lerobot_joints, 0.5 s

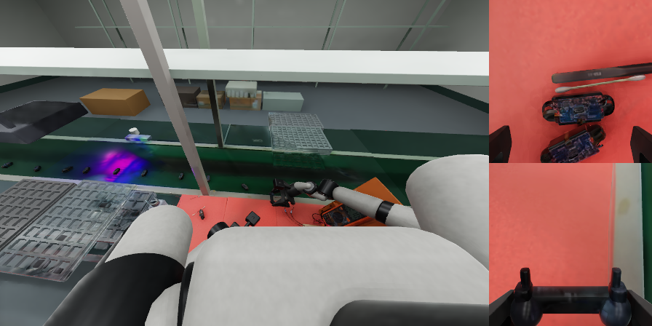R joints -11 54 -42 -104 3 2 -49, 406 -79 83, 0 72 -69, 100 1 1, 64. L joints 33 51 -35 -149 11 70 13, 231 66 58, 26 -23 -94, -67 -75 0, 71. Torso joints 699. Base. Camera 62 61 694, 69 0 -72, 0 -100 0
{"right_j1.pos": -10.8, "right_j2.pos": 53.7, "right_j3.pos": -41.9, "right_j4.pos": -104.1, "right_j5.pos": 3.4, "right_j6.pos": 2.0, "right_j7.pos": -48.7, "right_grip.pos": 71, "left_j1.pos": 32.7, "left_j2.pos": 51.0, "left_j3.pos": -35.2, "left_j4.pos": -149.3, "left_j5.pos": 11.1, "left_j6.pos": 69.9, "left_j7.pos": 12.6, "left_grip.pos": 78, "t1.pos": 699.4, "forward.pos": 0.0, "left.pos": 0.0, "turn_left.pos": 0.0}

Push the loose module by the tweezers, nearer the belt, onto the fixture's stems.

{"right_j1.pos": -10.8, "right_j2.pos": 53.7, "right_j3.pos": -41.9, "right_j4.pos": -104.1, "right_j5.pos": 3.4, "right_j6.pos": 2.0, "right_j7.pos": -48.7, "right_grip.pos": 25, "left_j1.pos": 33.0, "left_j2.pos": 52.8, "left_j3.pos": -36.2, "left_j4.pos": -149.4, "left_j5.pos": 13.2, "left_j6.pos": 68.2, "left_j7.pos": 15.4, "left_grip.pos": 80, "t1.pos": 699.4, "forward.pos": 0.0, "left.pos": 0.0, "turn_left.pos": 0.0}
